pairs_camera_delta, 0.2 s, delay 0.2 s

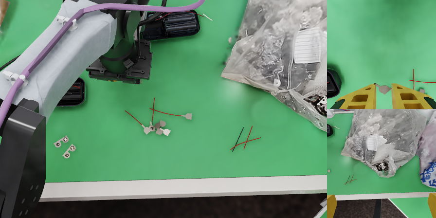R 279 -72 602, 1 -15 99, 100 -1 -1, 93. L -65 -58 859, 3 28 96, 99 11 -7, 12. Camera 856, -1 -33 -94

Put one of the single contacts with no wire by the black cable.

R: position x=+0 y=+0 z=+0 | L: position x=-30 y=-33 z=+48 rotation rx=+3.0 ry=+4.5 rz=+13.4 grip=-12
